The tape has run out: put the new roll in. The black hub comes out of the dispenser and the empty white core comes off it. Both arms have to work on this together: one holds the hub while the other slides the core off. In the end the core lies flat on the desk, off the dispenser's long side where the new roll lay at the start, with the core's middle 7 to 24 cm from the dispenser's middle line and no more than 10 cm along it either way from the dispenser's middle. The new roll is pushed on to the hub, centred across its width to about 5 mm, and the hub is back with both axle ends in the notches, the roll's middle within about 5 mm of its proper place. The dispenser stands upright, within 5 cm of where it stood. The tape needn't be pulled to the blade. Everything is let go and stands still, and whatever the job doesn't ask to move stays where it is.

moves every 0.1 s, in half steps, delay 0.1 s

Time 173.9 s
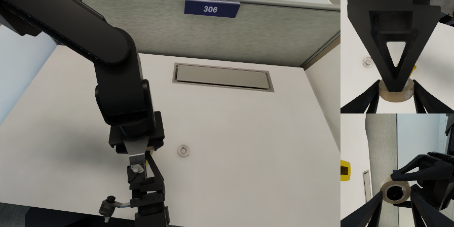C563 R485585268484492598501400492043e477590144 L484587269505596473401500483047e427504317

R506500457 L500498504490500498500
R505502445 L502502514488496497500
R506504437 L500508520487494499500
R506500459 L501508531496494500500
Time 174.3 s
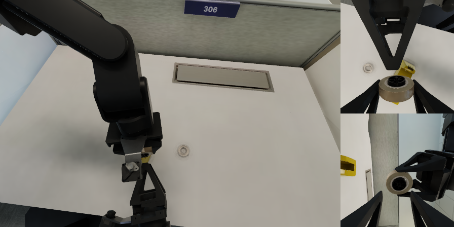C563 R486586260483493598500400493043e477588138 L483586267506594465401501486047e426505319

R504500482 L506506545500494500500
R496496498 L509506559503482497500
R496496500 L508508565504470495500
R496496500 L497516560502462496500
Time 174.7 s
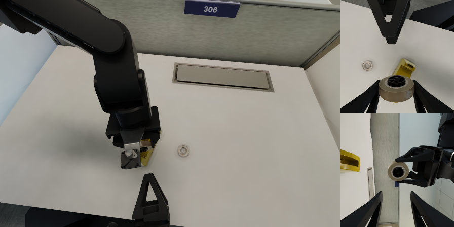C563 R488587256484494599499400494043e477588134 L483586272509593464402502482047e422506321

R496496500 L492522547502460496500
R496498500 L481532529501464498500
R496498500 L476536520500466500500e457534522
L475538517502466501500e460536521
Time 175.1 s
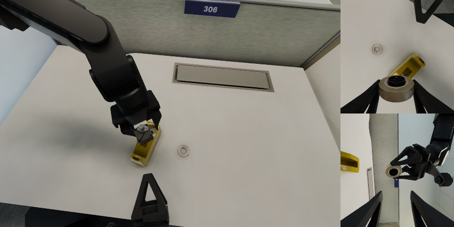C563 R487587256484493598500400493043e476588134 L485588281523593470410508457047e414508325

L479536512501464498500
L483532508502466496500
L483534503501466498500
L482540505503466499500
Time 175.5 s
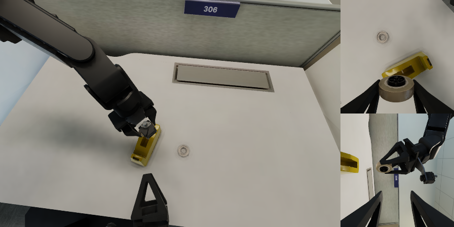C563 R487586256484493598501400493043e476588134 L483596286533592481428512432047e408514328

L483540503503466499500
L484538502503466499500
L485538500503466499500
L486540498504470502500
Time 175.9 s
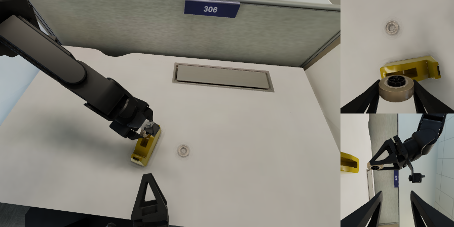C563 R487586256484493598501400493043e476588134 L482603289540592494450516415047e407520329

L488538492502478501500e506542496
L494530489502486501500e506538496
L497518483
L504514482
